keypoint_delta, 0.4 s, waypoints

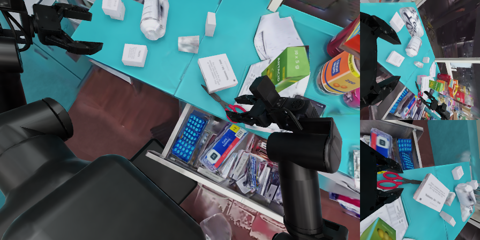R 198 622 172, -42 84 33, 62 0 78, 54. L -242 472 370, 75 59 32, 39 0 -92, 103. Camera 668, 0 98 19, 100 0 0

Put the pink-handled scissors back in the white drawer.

R484514506503503506520504503
